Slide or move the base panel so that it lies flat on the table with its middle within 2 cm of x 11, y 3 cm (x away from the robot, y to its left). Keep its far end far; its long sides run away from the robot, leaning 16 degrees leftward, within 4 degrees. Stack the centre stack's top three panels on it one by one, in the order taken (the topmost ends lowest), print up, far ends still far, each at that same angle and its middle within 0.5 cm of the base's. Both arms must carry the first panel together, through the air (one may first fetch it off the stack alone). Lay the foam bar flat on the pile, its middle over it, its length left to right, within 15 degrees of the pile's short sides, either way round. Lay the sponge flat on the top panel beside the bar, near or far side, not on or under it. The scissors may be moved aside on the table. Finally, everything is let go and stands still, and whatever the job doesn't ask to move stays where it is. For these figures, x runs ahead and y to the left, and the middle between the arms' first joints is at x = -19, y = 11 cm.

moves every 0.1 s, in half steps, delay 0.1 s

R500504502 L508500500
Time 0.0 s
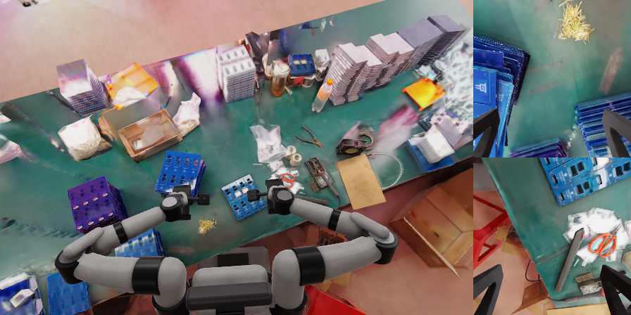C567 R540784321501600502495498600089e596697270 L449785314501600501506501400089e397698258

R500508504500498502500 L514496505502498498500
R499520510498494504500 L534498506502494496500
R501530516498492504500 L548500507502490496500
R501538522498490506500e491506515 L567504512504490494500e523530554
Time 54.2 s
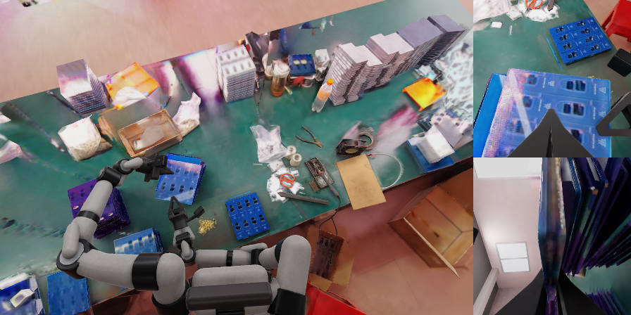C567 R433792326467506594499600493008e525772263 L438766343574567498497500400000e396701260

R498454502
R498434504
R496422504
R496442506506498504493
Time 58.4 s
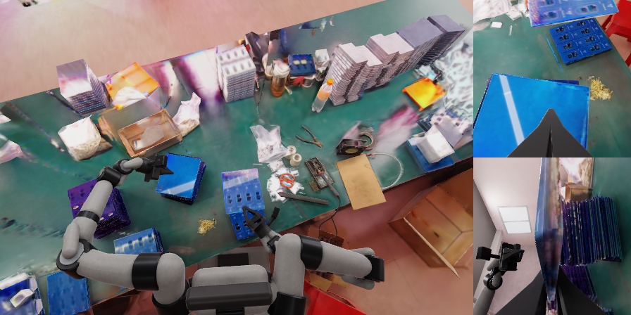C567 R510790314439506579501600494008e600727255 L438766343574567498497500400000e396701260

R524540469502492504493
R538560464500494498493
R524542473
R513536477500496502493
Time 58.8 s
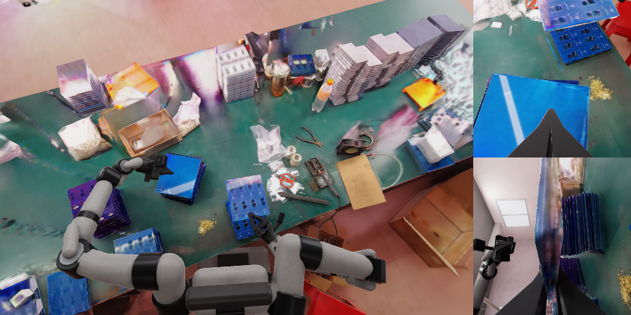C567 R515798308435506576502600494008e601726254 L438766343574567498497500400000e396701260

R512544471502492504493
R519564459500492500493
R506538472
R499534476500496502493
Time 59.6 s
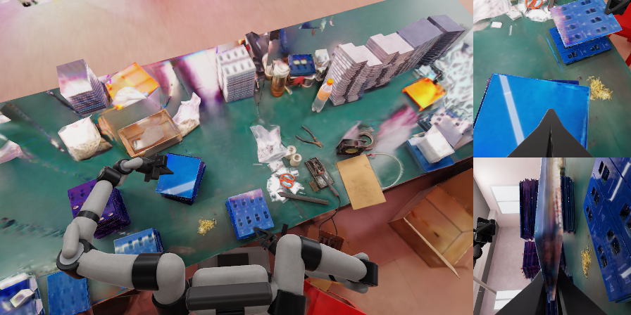C567 R521818296428507569503600494008e598735252 L438766343574567498497500400000e396701260

R500544472502492504493
R506552468500494500493e489538481
R502542466498496502493e489532479
R496536470500496504493
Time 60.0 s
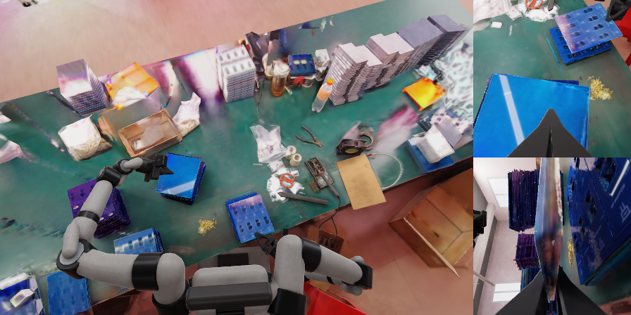C567 R522826292425506566503600495008e596741250 L438766343574567498497500400000e396701260

R497532480
R496522494
R494510502
R492508501
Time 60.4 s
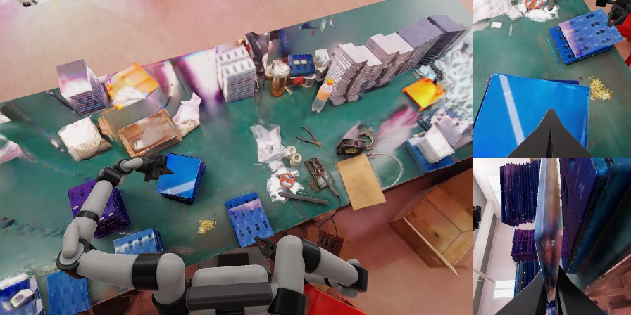C567 R522832289424506564503600494008e595745248 L438766343574567498497500400000e396701260

R496510498
R496506498
R496500500500500502529
R498500500500500502529
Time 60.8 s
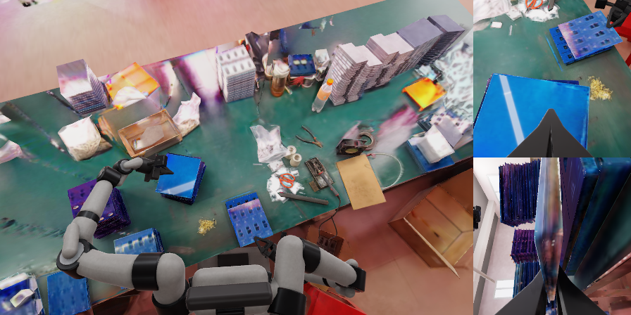C567 R522833289424505564502600495010e594747248 L438766343574567498497500400000e396701260

R498500498500500502522
hold
hold
hold
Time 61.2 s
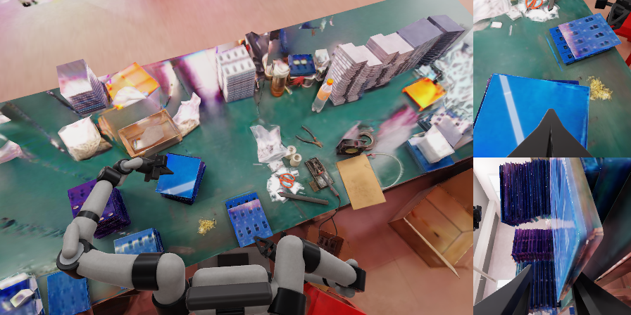C567 R521833289423505564502600495035e594747248 L438766343574567498497500400000e396701260

hold
R502502496496500494500
R505502490493498490500
R511500481485496479500
R517500477482496471500
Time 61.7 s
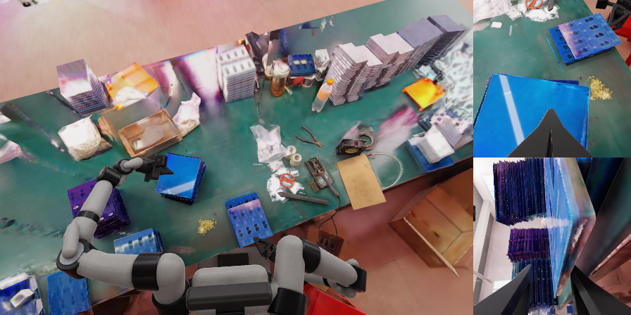C567 R521834286423511563506599490035e595745248 L438766343574567498497500400000e396701260

R523498483484496469500
R521498485486496473500
R515496491491496483500
R506500496489494481494
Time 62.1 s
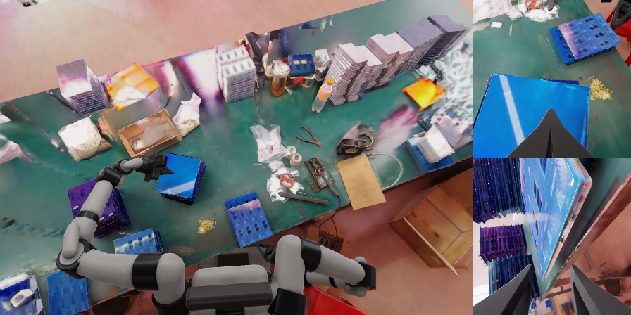C567 R524834282425532558524595479035e598737249 L438766343574567498497500400000e396701260

R502504500486492473494
R498502502484490469488
R502504504482490469492
R504504502482490469489
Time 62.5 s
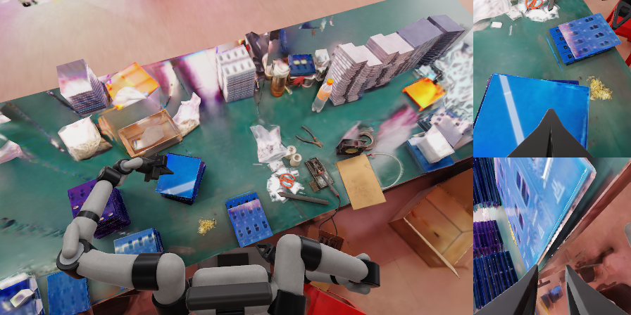C567 R524836280430552549543585470023e599733252 L438766343574567498497500400000e396701260

R502504500482490469492
R498504498480490469490
R496504500480490469495
R490500503484490475491
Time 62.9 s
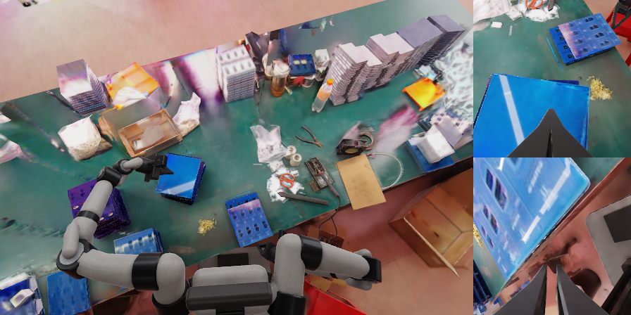C567 R526839280443574535564567462007e599730254 L438766343574567498497500400000e396701260

R490498501487490479494
R494498500493494488500
R492494500
R494494498
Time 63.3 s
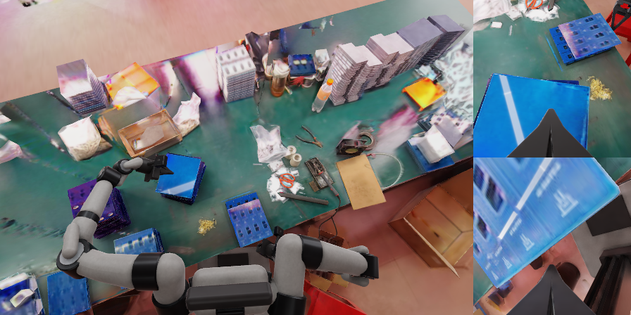C567 R526840280451583527573556461000e598731257 L438766343574567498497500400000e396701260

R496494498
R496494500
R496496500
hold
hold
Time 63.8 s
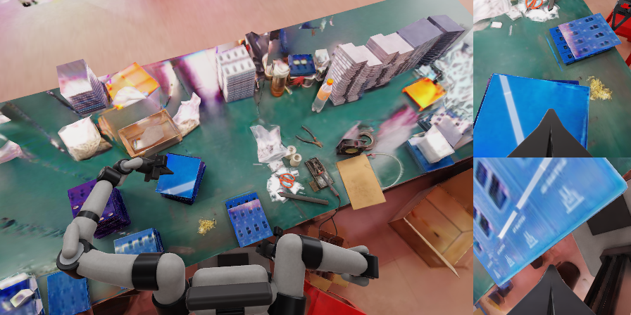C567 R525839280451583526574555461000e598731257 L438766343574567498497500400000e396701261

hold
R498498504 L498508506500502506514
R498500508 L495514510499504514510
R493500518 L491526519498508526529
R490502525 L488530525500512534521
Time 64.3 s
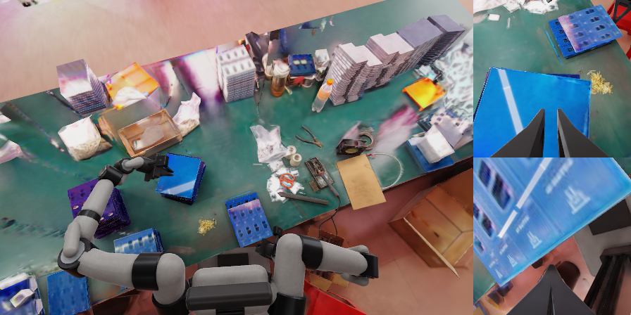C567 R524839280451583526574555461000e598731257 L437769344569572496496499400015e396701262

R489502541 L490532527500512536533
R491502548 L492532526500512536523
R495504544e488504527 L491536523500512536533
R496504538e488500527 L493540518498512538524
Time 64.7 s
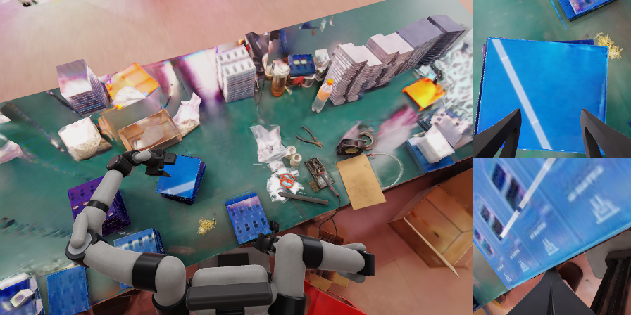C567 R521838287450583525574556462000e597733259 L434776350548588493488498401057e399703268

R496504528 L495540510496510534528
R497502522 L500534508498510528518
R503504510 L500520504499506516509
R507504510 L500508498498502506500
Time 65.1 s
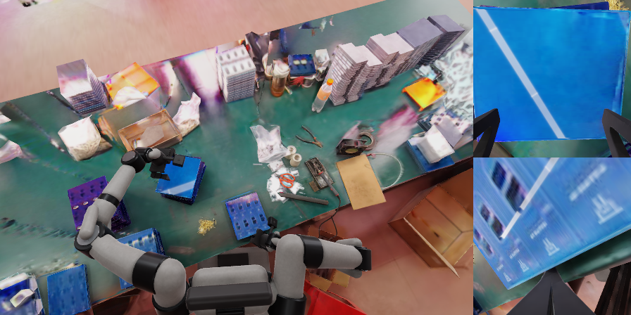C567 R519839290450583525573556462000e595733263 L433783353527596490482495402089e403704273

R510500503 L496502498
R512496497 L496502498
R512474497e505466508 L496504496
R510460499e507456510 L496504496
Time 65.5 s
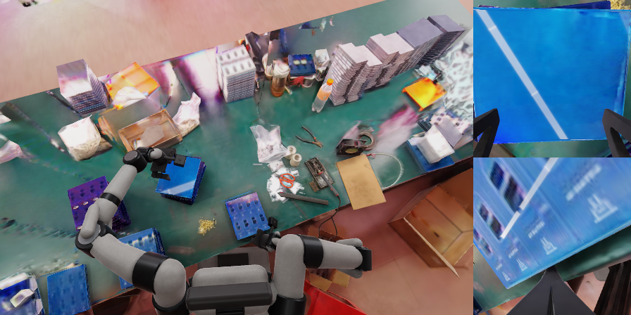C567 R520838289450583525574555462000e595732263 L433783353526596490482495402089e403704274

R507456516 L498504498
R509470521504504500500
R512480503
R512482497
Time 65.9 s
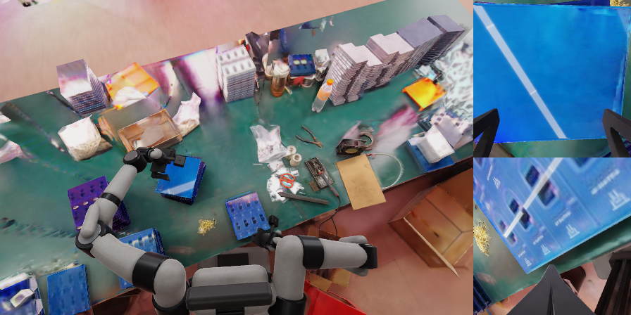C567 R520830290449582526573557463000e597726264 L432784353525596489482494402089e403704274

R508482502
R508486504e497478512
R508490500e497478514
R505490512
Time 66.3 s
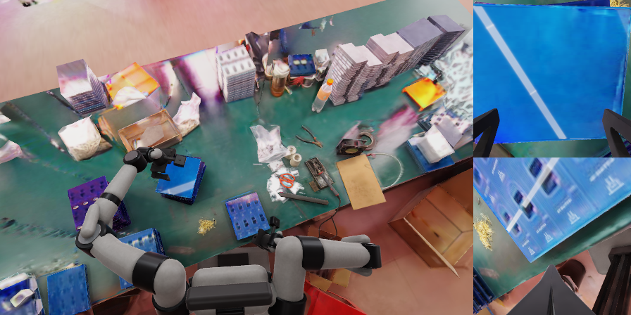C567 R520827288450583524573556461000e597722264 L432784353525596489482494402089e403704274

R507490516
R506490506
R506492504
R506496502
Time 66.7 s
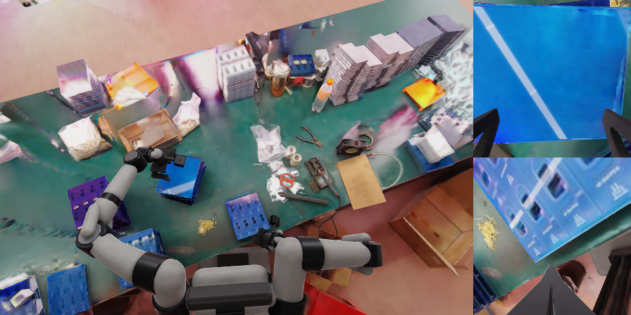C567 R520825289450583525574556462000e597720265 L432784353525596489482494402089e403704274

R508500502
R508502500
R506502500
R506502502
R506502502
R504502500
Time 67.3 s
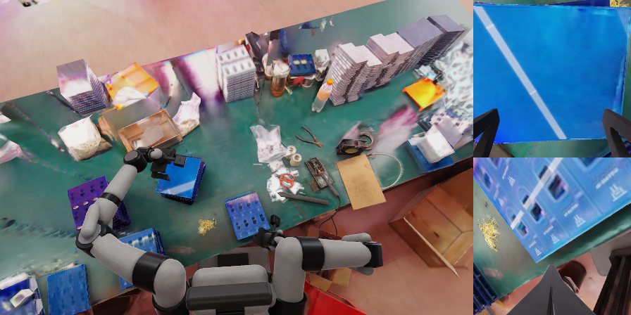C567 R521824290450583526573556462000e597719265 L432784353525596489482494402089e403704274

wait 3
R500498502 L500504500
R498494502502500502500 L500508500
R494488506504500504514 L502520500
R487482509504502506505 L504530500
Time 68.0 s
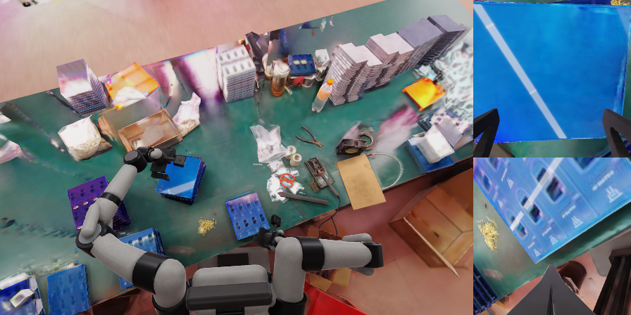C567 R521824290450583526573556461001e597719264 L432784353525596489482494402089e403705274

R481474513505502508500 L506542500
R479470517507502510500 L506550500
R473466520509502513507 L506546500
R469462522509502515507e498486508 L506538502
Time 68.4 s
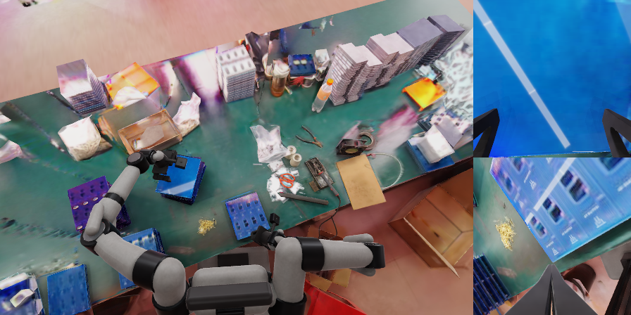C567 R517819292445578530569562462000e598718264 L432791353524596489482493402089e404708276

R458458525511502519506e495492510 L506524504
R452456531513502519505 L506518502
R440456528513504521505 L506516498
R438458528515504521500 L504516496
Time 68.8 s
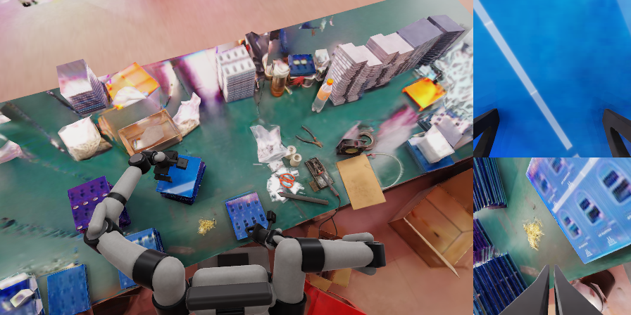C567 R510812296438569537560572465005e597717265 L432794354524596490482494402089e405710277

R434464524513504521500 L504516494500502498460
R433468518511504523500 L502516494500502498460
R429468520513506523505 L500514492498500500460
R429472520513506521505 L500514492498500500460
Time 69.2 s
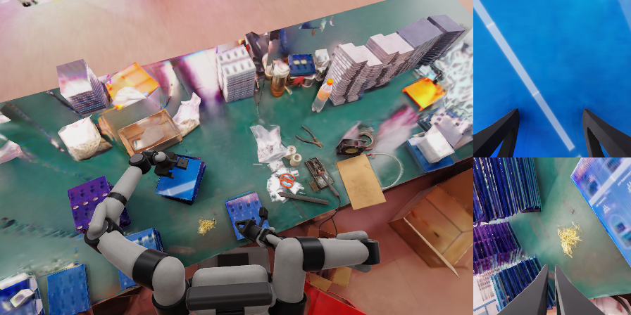C567 R499806302431557545548582470007e596722267 L433794355525596490481495402046e405710277

R425472515513506521505 L500512492498500500462
R429476518513506521500 L500512492498500500479
R429480516513506521505 L499512492
R431484518513508519500 L500512492
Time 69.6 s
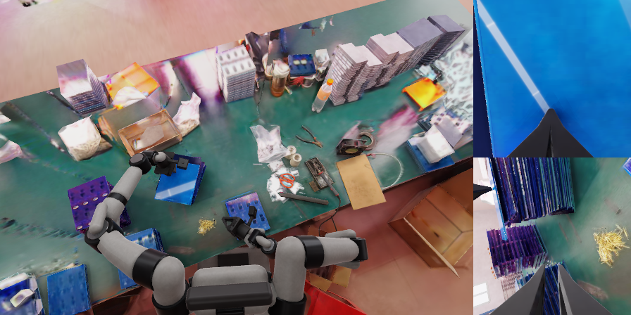C567 R485800305427543553534590475013e591732269 L433795355525596491481495402000e405711277

R429484514513510519500 L500512492
R427484513513510519500 L500510492
R427488513513512517505 L499512488
R427488515513512517505e443578488 L497512484
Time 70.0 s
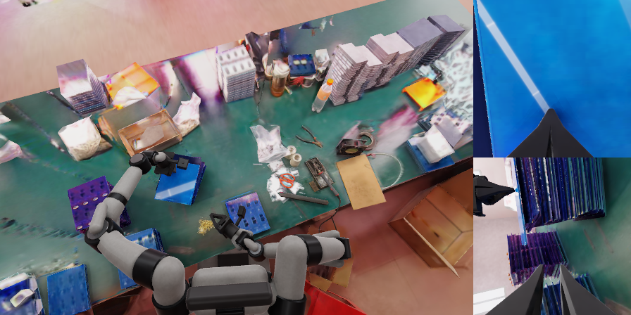C567 R473798309427529562522596481016e583745270 L433795355525596491481495402000e405711277

R425486513511514517505e437576482 L499514478
R429490512509516517500 L498514476
R427492509507516514500 L497498480
R429490514509518513500 L499484484
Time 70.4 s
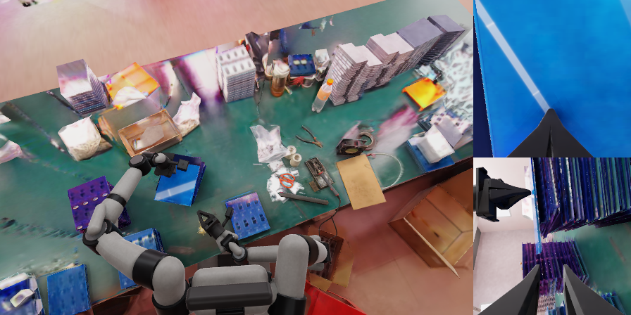C567 R459797312432517571511599487021e570759268 L433795353525597491480496402000e404710275

R427488513509520513505 L501468486497496488500
R429490512507520510505 L507452490499492478500
R435490510505518508500 L506438492502490470500
R441490512503518508500 L508430493504490464500
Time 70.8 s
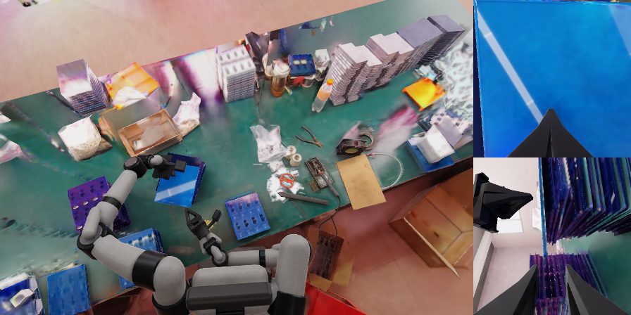C567 R446797314441509581504600491025e553769265 L434790349535593489484494401000e402707272

R449490511502516506500 L509430489502488464500
R470490506502510504500e456510491 L502458492501492480500e487488477
R476492506502508502500 L504460496503494480500
R484498505502506500500 L508466499503498482500
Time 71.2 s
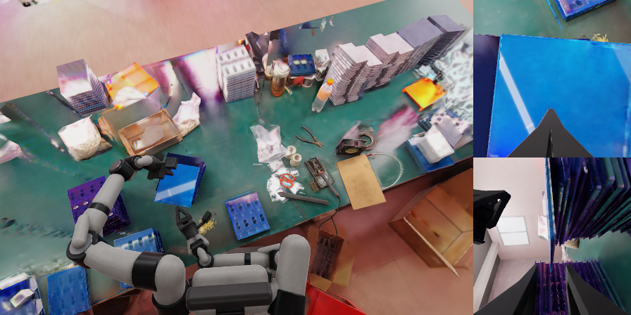C567 R438795316449507586500600493025e541772262 L435780347554584492490497401000e399704267

R488498501e484500499 L502476500502498492500e497494492
R492494503502504502500 L502470500503496490500
R488498503 L510458499503496480500
R484498501500504502500 L504458498503494480500
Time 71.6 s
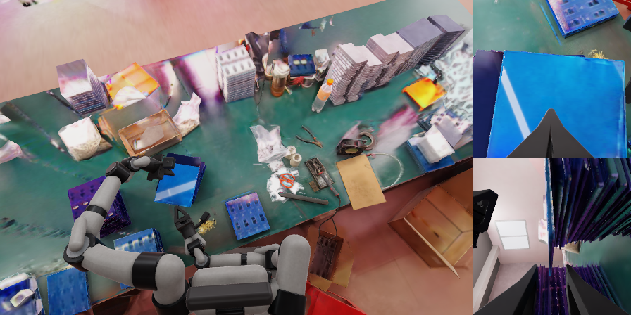C567 R437796316451506587500600494025e538773262 L437776345562578493492498400000e397703265

R490496501e484498503 L500472500503496490500e497492490
R492498500 L502476500502498492500
R492498500 L506478502502500492500
R494496504 L504476502502500492500
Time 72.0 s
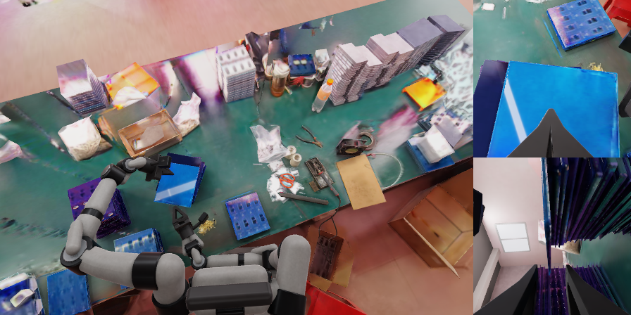C567 R435796316453506588499600493025e536773262 L437772344568573495495498400000e397702263

R494496502500502500500 L504474502502498492500
R494496502 L504474502504498492500
R494496502 L504476502504498492500
R494498500 L504476502504498492500
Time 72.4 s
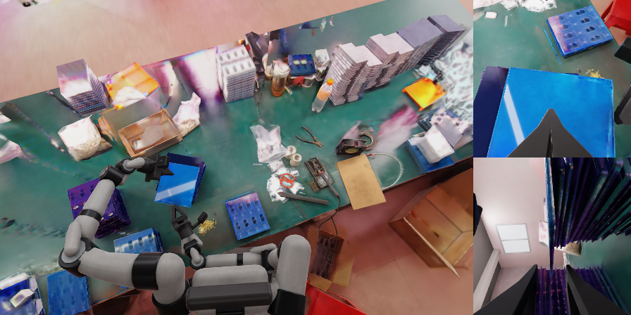C567 R434795317454505588499600493025e535773262 L438770343571570496496498400000e396702261

R496500500 L504476502504498492500
R496500500 L504478504504498494500
L502484506
L501486508
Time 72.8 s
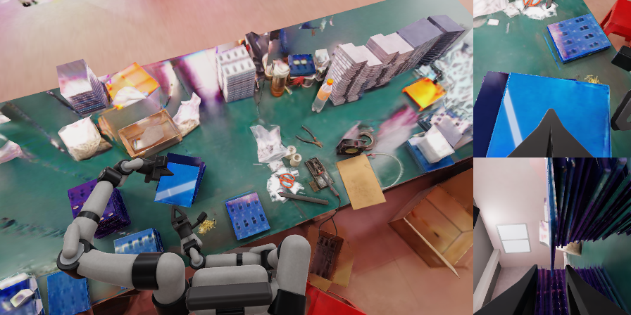C567 R434795317453505588499600493025e534773262 L438768343574567497497498400000e396701260

L501486508
L501486508
L501486508
L502490506
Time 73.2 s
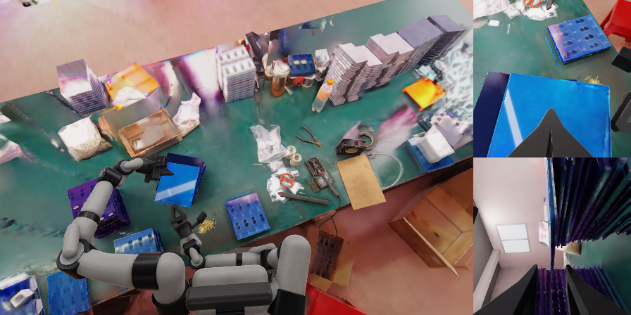C567 R434795317453506588499600493025e534773262 L438767343574567497497499400000e396701260

L502492504
L502494502
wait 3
R498500508500504500500
R495498514500508500500
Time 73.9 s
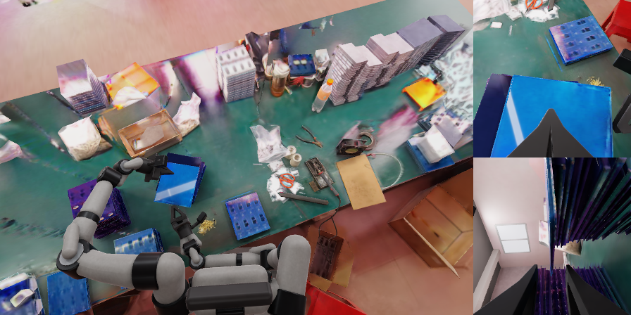C567 R434795317454506588500600493025e533773262 L438766343574567498497499400000e396701260

R492496532500514500500
R489492547502518502500
R491490542502516502496
R492490526502510502500
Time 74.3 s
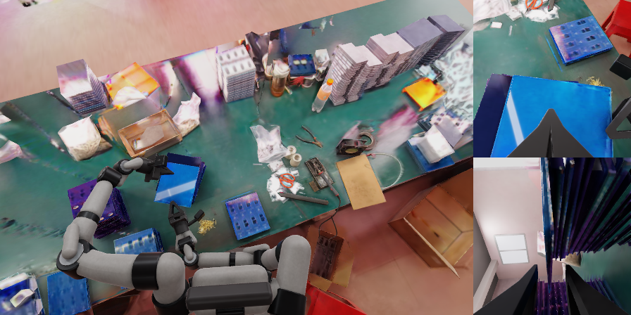C567 R432796322462507592499600492025e527772262 L438766343574567498497499400000e396701260

R497490514502506500485
R503488510502504500487
R504486506502500500485
R502486506502500500492
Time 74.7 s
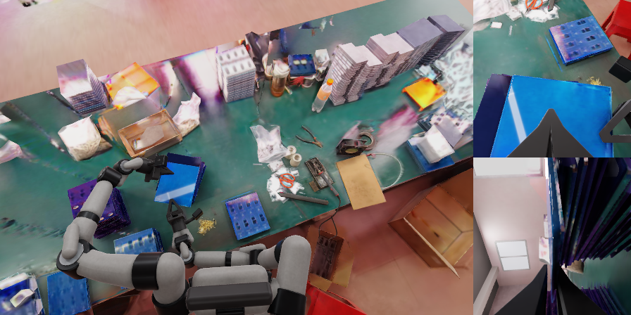C567 R431795324465507593499600493006e524772262 L438766343574567498497499400000e396701260

R502484506
R502486504
R502470504
R502454504
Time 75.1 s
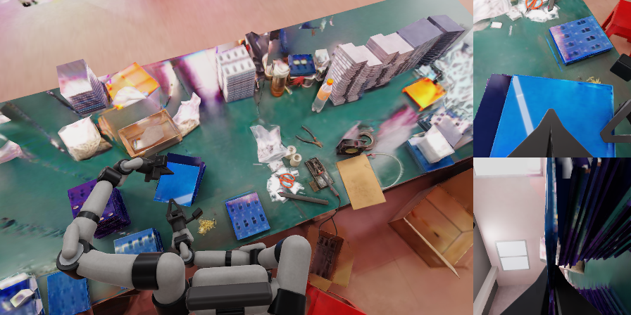C567 R431793324465507593500600492003e524771263 L438766343574567498497499400000e396701260

R502436506
R501424508
R500446508
R497468510506500504497e500498502
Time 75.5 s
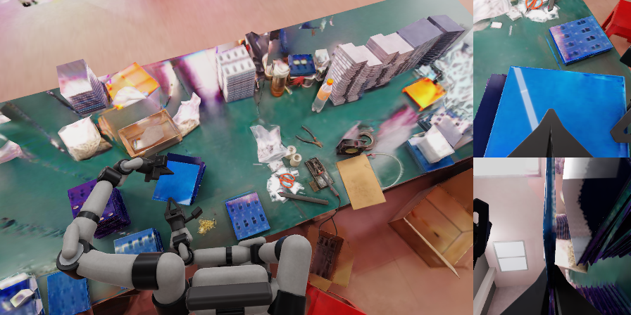C567 R431784324465508593500600491003e525769268 L438766343574567498497499400000e396701260

R500488506e502504494
R502494504
R500494504
R500494504
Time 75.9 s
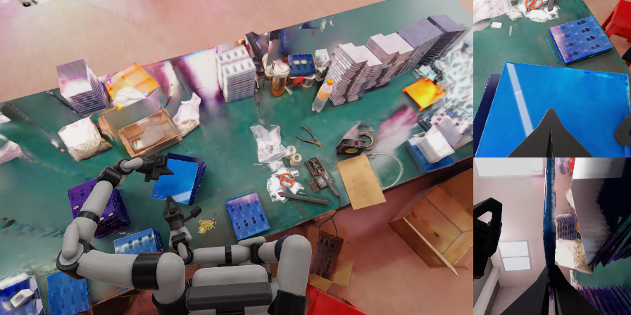C567 R431781324465506594499600493003e524769268 L438766343574567498497499400000e396701260

R502496504
R502496502
hold
hold
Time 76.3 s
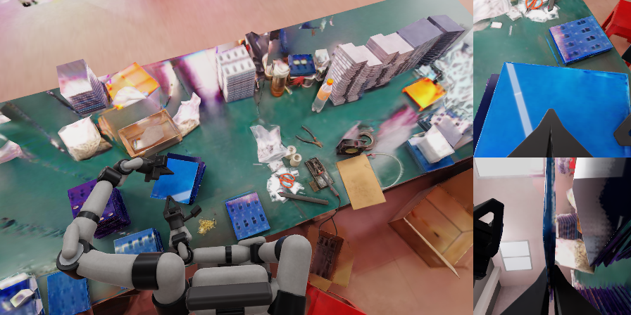C567 R431781325465506594498600493003e525769268 L438766343574567498497500400000e396701260

hold
R510500501
R518500499500498500497
R542500497500494498497
R560500496502492498497
R572504495502490496497
